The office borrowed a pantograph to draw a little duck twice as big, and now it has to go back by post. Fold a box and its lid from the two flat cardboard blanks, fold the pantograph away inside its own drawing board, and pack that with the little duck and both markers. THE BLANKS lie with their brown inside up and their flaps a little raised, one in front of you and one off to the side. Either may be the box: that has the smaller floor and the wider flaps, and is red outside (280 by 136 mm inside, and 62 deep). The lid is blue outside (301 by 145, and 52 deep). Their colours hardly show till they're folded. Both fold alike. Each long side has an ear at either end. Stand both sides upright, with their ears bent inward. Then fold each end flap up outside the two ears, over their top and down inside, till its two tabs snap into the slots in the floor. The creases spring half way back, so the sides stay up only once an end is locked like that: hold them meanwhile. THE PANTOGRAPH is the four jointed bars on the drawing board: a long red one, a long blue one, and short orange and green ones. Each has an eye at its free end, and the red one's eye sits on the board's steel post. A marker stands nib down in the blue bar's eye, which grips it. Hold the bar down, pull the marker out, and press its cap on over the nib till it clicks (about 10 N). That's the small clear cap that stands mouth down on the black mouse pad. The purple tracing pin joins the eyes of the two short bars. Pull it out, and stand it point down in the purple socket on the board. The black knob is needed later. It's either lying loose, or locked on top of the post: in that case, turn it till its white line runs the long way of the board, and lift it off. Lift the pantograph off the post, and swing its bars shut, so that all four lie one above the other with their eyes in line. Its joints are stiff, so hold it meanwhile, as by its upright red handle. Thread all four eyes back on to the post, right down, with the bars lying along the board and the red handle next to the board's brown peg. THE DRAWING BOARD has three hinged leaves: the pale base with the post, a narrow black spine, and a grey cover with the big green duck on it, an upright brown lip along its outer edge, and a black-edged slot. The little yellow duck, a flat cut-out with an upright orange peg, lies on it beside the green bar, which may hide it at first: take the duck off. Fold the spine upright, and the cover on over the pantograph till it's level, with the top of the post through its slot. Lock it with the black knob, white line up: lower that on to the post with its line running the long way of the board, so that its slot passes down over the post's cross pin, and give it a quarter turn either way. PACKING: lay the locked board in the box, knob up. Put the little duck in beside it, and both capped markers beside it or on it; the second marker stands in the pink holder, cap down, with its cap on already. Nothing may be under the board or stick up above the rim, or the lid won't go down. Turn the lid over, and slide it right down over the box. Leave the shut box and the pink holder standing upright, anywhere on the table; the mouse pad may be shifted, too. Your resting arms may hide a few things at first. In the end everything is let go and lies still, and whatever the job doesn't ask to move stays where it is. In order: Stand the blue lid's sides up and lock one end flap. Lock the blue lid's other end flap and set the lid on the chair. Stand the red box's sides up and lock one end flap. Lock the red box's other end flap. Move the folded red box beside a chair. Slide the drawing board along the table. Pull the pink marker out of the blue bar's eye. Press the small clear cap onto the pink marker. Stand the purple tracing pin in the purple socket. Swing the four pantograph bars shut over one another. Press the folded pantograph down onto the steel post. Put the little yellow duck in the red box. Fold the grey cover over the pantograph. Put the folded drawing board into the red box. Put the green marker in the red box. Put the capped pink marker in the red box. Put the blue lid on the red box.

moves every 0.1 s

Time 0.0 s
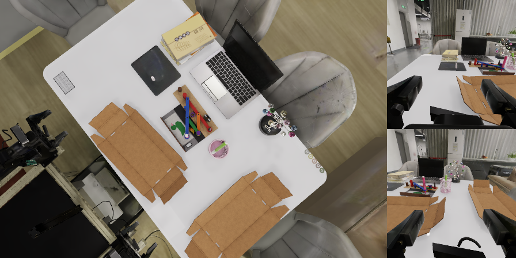C585 R460724172573509568569494427089 L371722279579505561561503421090

R496498510494494507495 L503504503492499507493
R492495520488489513495 L506508506484498515493
R489490528484485517492 L509509507478498519489
R488481532484484516495 L511507507476499519492
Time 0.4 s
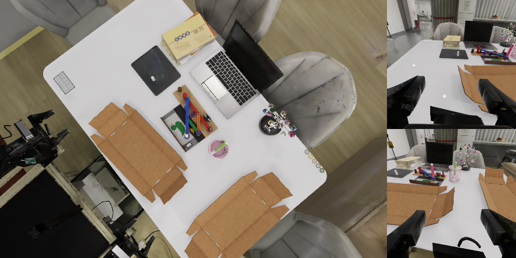C585 R456726177561530573577496437082 L372726280575528560562500422079

R488482534483484515492 L514508505475500518489
R488485535481484514494 L516509504474501518492
R486488536480484513492 L519510503472502516489
R484490538479484511495 L521511501471503515492
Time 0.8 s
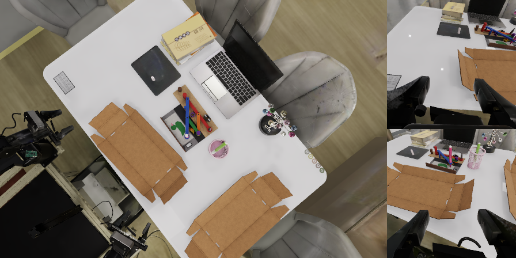C585 R451723188540556573588499453072 L377729282565559548563492423065

R482493538478484510492 L524511499470505513489
R482496538478485509494 L526511496469506511492
R479500537477485508492 L527510495467507509489
R476502536476485507495 L529509494466508508492
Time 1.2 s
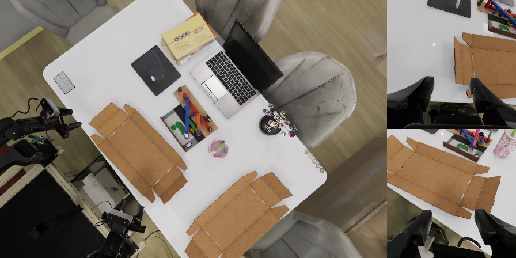C585 R445725200520577561595500469062 L384733284556579523562478425051

R483499524484490504500 L521505492475506504500
R492496511492495501500 L512500489485504500500
R499494502497498499500 L505497487492503498500
R501492500 L503495486494503498500
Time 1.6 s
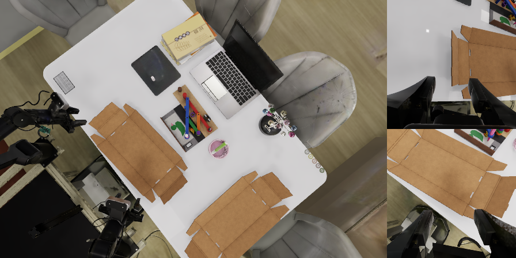C585 R441727205513584553597501475061 L387735285553584512562471427049

R502491500 L503496486494503498500
R502491500 L503496487494502498500
R502491500 L503496487494502498500
R501491499 L503495487494502498500
R501491499 L503496487494502498500
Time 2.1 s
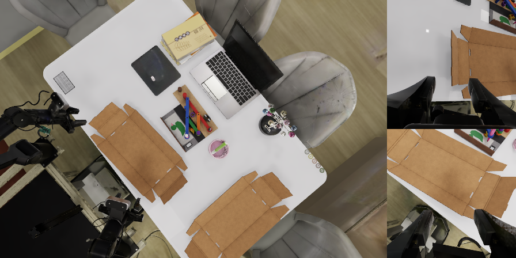C585 R441726205513584553597501475061 L387735285553584511561471427049

R501493499 L503496487494502498500
R501494499 L503496487494502498500
R501494500 L503495487494502498500
R501494500 L503496487494502498500
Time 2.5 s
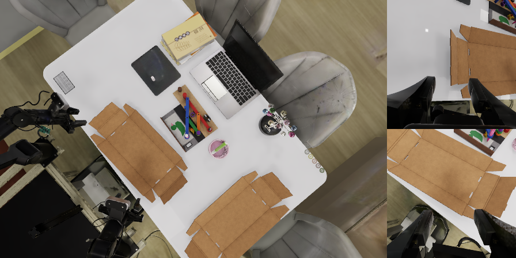C585 R441726205513584553597500475061 L388735285554584510561470427049

R501495500 L503496488494502498500
R501496499 L502496490495502498500
R500497499 L502496490496502499500
R500497499 L502497491496502499500
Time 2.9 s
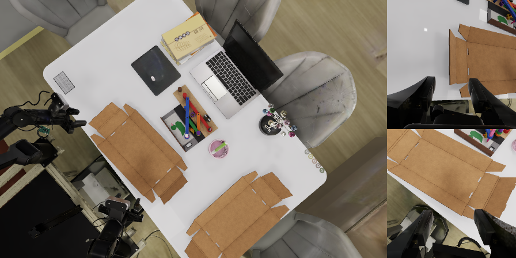C585 R442725205513584552597500476061 L388735284554584509561469427049

R500496500 L502497491496501499500
R501496500 L502497490496502499500
R500496499 L502497490496502499500
R500496499 L502497490496502499500
R500497500 L502497490496502499500
R501497500 L502497490496502499500
R501496500 L502497490496502499500
R501496500 L502497490496502499500
R500496500 L502497490496501499500
R500496500 L502497492496501499500
R500496500 L502497493497501499500
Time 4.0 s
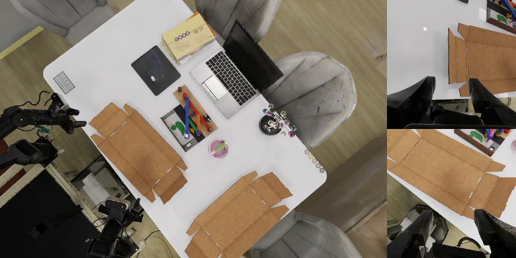C585 R442725205513584552597500476061 L388735284554584508560468427049

R500497500 L502497493497501499500
R501497500 L502498493497501499500
R501497499 L501498493497501499500
R501496500 L501498493497501499500
R500496500 L502498493497501499500
R500496500 L502498493497501499500
R500497500 L501498493497501499500
R500497500 L502498493497501499500
R500496500 L502498493497501499500
R501496499 L501498493497501499500
R501496500 L501498493497501499500
R500497500 L502498493497501499500
R500496500 L502498493497501499500
R500497500 L501498493497501499500
R501497499 L502498493497501499500
R501496500 L502498493497501499500
R500496500 L502498493497501499500
R500497500 L502498493497501499500
R490506516492495502494 L512504497487503501493
R480515532483491503494 L522511502476505503493
R483512527486492503500 L529514506469507502489
R491507513492496501500 L531515507466508500492
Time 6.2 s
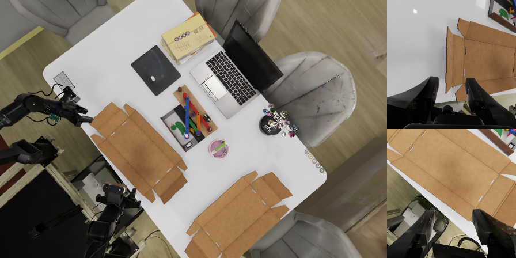C585 R437730213507591542599500484056 L395740288550586488560456433037

R498499500 L521506500476506498495
R499496498 L510498492486505497500
R500496497 L503492486493503497500
R500496497 L501490485494503497500
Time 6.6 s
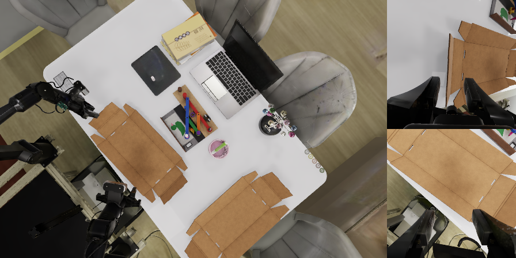C585 R437730213507591541599500484056 L398743291550584478559448438035

R500496497 L501490485494503497500
R500496497 L501490486495503497500
R500496497 L501490486495503497500
R500497498 L500490486495503498500
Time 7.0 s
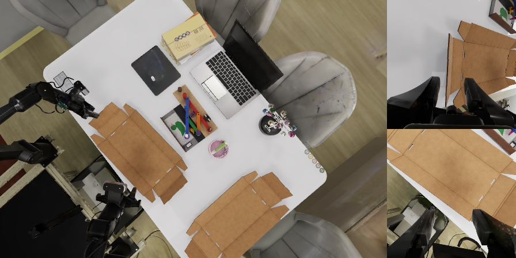C585 R437730213507591540599500484056 L398743291550584477559448438035

R500497498 L500490486495502498500
R500497499 L501490486494502498500
R500498499 L500491486494502498500
R500498499 L500491486495503498500
R500498499 L500491485495503498500
R500498499 L500491485494502498500
R500498499 L500491485494502498500
R500498500 L500491485494502498500
R500498500 L500491485495502498500
L500491485495502498500
L500491485494503498500
L500491485494503498500
L500491485495503498500
L500490486495502498500
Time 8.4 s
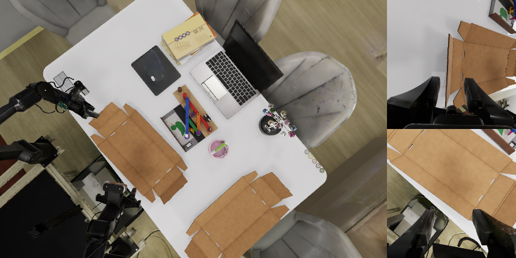C585 R437730213507591540599499484056 L398743291550584477559448438035

L500490486495502498500
L500490486495502498500
L500490486495502498500
L500490486495502498500
L500491487495502498500
L501491488496502497500
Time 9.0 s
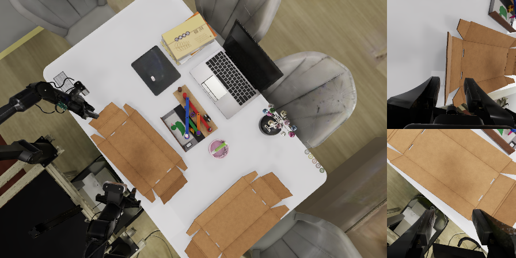C585 R437730213507591540599499484056 L398743290550583476558447438035

L501491489496502497500
L500492489496502498500
L500492489496502498500
L500492489497502498500
L500492490497502498500
L500492490497502498500
L500492490497502498500
L500492490497502498500
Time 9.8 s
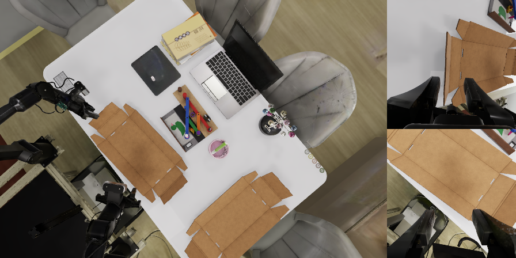C585 R437729213507591541599499484056 L399743290550583475558447439035

L500492490497502498500
L500493491497501498500
L500495494
L499498496
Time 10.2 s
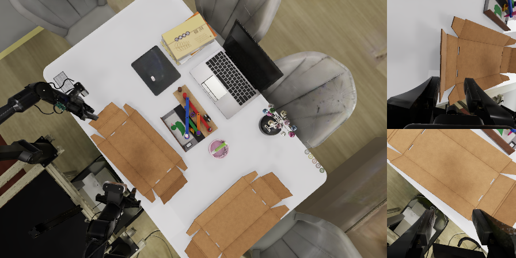C585 R437729213507591541599499484056 L399741288551582473557445439035

L499499497
L499499497
L499499497
L499500497
L504510498500500501500
L509518498
L511522499502500501500
L510524500
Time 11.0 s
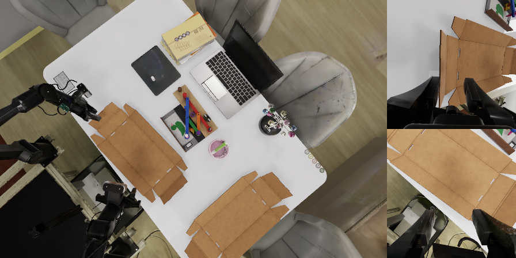C585 R437729213507591541599499484056 L401744288551582474557445438035

L508521501502499501500
L506518501
L505516500
L504514500501499502500
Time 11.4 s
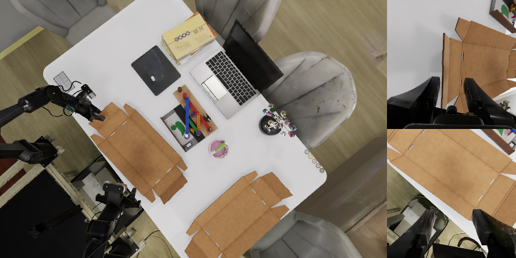C585 R437729213507591541599499484056 L403749288551583476557447438035

L504514499
L504513500
L503513500
L502511499
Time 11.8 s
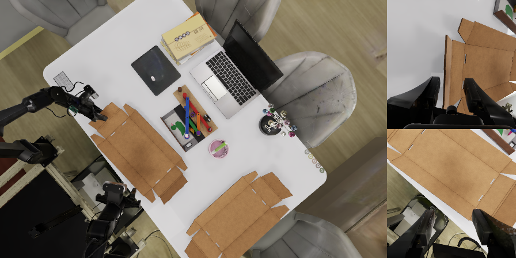C585 R437729213507591541599499484056 L404752289551583477558447438035

L501508499500500501466
L500506498500500501466
L500505498500501501480
L499505497
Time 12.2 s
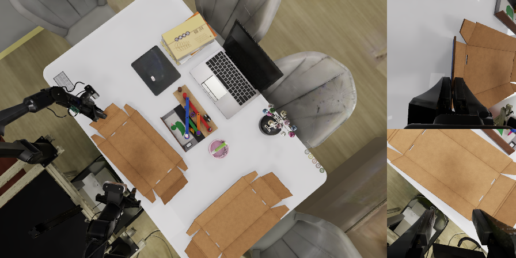C585 R437729213507591541599499484056 L405752289551583477558447438002

L499505498
L499505498
L499505497
L499505498
L499505498
L499505498
L499505498
L499505498
L499504498
L499503497
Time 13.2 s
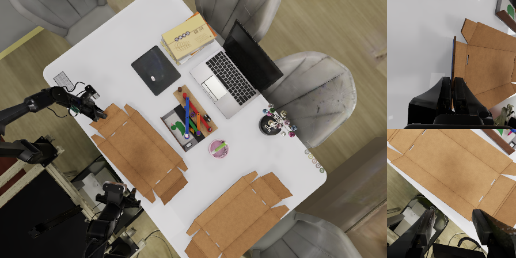C585 R437729213507591541599499484056 L405753289551583477558448438002

L499502497
L499502498
L499502498
L499502498
L499502498
L499502498
L499501498
L499501498
L499501498
L499501498
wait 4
